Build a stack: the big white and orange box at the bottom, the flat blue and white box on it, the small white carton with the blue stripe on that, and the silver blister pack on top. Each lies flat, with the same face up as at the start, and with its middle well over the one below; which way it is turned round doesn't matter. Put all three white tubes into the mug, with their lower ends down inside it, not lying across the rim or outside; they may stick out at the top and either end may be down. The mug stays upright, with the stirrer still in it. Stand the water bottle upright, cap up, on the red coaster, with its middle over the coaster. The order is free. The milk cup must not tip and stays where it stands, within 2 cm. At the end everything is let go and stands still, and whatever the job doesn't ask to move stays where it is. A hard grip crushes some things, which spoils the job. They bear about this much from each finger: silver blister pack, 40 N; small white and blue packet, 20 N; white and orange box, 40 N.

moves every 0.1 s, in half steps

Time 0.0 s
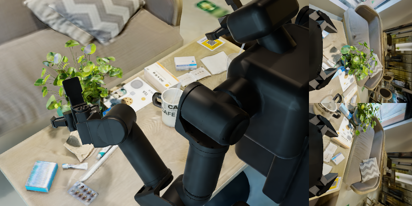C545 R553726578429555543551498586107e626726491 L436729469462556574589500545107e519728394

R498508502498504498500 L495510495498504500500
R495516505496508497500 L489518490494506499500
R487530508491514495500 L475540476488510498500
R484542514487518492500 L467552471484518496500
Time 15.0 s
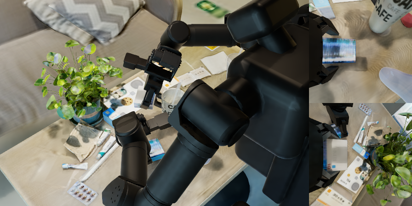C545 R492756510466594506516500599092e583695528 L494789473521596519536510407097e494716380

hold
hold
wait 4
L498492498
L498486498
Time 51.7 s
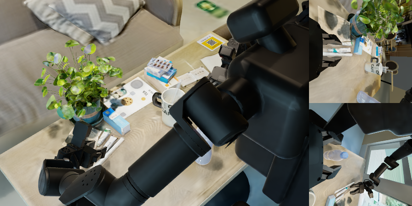C545 R548731476463551422410501544071e651682535 L454774470539555574587504451043e477699375

R501504490500496502500 L494502497501496496500
R501506490500494502500 L494502497501496494500
R502506488500494502500 L494502497503496494500
R499504492 L496502497
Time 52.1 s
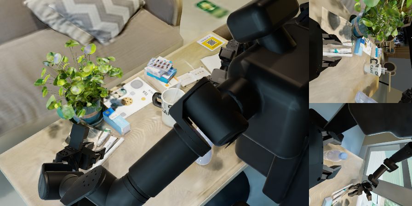C545 R548731475464550421409499541071e650684535 L453775469539553575589501454043e478699376

R501502496
hold
hold
hold
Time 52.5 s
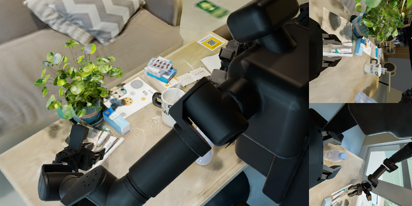C545 R548731474464550421409499541071e650684535 L453775469539553575589501454043e478700376

R499504496 L501502504500500498490
R495508493 L501506506500500498490
R493508491 L501508506500500500493
R493508493 L501508506
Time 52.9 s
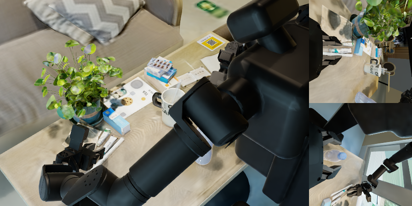C545 R547733473465550421409499541071e649685534 L453776470539553575589500454034e478701377

R493506493 L501508506
R493506493 L501508506
R493508493 L501508504
R495508493 L503508504
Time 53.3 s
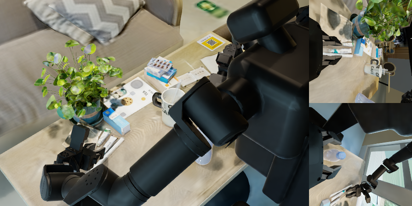C545 R546734471464550421409499541071e647687534 L453778471539553576589500454034e479702379

R495506493 L503510504
R495506491 L503510504
R495508491 L503510504
R495508491 L503510504
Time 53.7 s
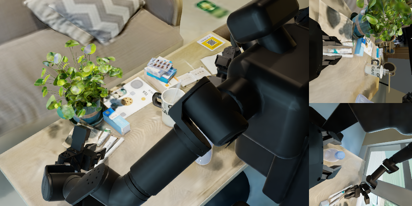C545 R545735470464550421409499541071e646689534 L454780472539553576589500454034e479703381

R495508491 L503510506
R495508491 L503510506
R497508492 L503510506
R497506494 L504508503
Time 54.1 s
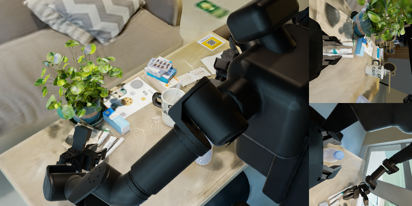C545 R544736468464550421409499541071e645691533 L454781473539553576589500454034e480705383

R497506494 L504508503
R497508494 L503510504
R497508492 L503510504
R495508491 L503508504
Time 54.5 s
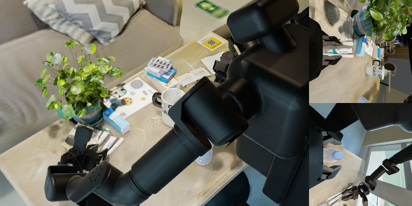C545 R543738466464550421409499541071e644692533 L455783474539553576589500454034e481706384

R495508489 L501508504
R497504494 L501506504
R500502498498498500460 L502504502500500500476
R500500500498498500460 L502502500500500500476
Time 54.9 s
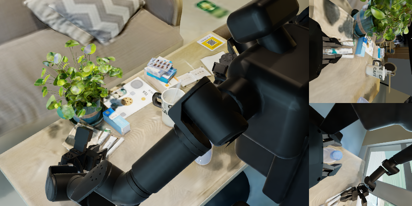C545 R543739465465550421408500540051e643693533 L455784475539553576589500454021e481706385

R500500500500500500460 L502500500500500500484
R500500500500500500479 L500500498500500502495
R500500500500500500488 L500500498
R500500500500500500488
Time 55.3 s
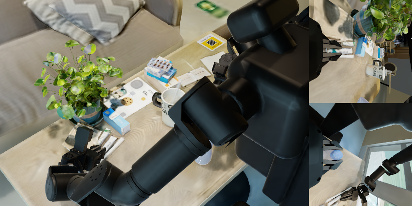C545 R543739465465550421408500540033e643693533 L455784474539553576589501454014e481706385

R500500500500500500488
L500502500500500500506
hold
hold
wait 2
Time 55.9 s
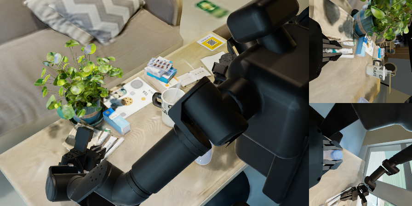C545 R543739465465550421408500540033e643693533 L455784474539553576589501454014e481706385

R500494500 L500492498500500500490
R500490500 L499482496
R499478506 L495462491
R498466512500502502490 L493448489
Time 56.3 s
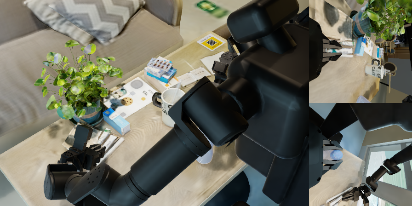C545 R543737466465550421409501541033e644692533 L455779473539553575589500454014e479703380

R502462533500508502490 L495434491500504502490
R503464551500512502490 L501426494497506506490
R501478536502508502490 L500450500499504504490
R503484541502508502490 L507458507499508508490
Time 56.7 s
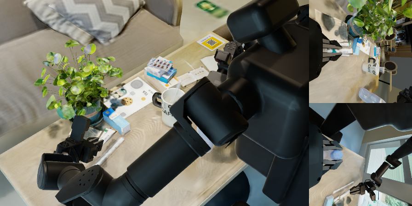C545 R544732474460550423411501546033e649685534 L455769472540556573587502451014e476695373

R507482555500512502490 L519456511496512512490
R506488561502514502490 L514450514498512512490
R506492559500514500490 L520456515494514511490
R507490566498516500490 L528458520492518515490
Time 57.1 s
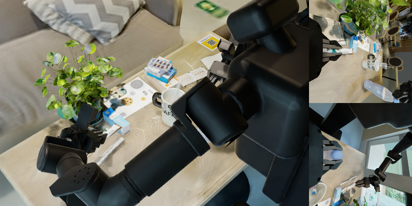C545 R546730486453550427416501555033e654678535 L458761474541563566582507443014e473689370

R506492563502514502490 L529456522494518515490
R508494564502514502490 L531458524494516515490
R507494568500516502490 L533460525494518517490
R507496566500514500490 L531462524494518515490
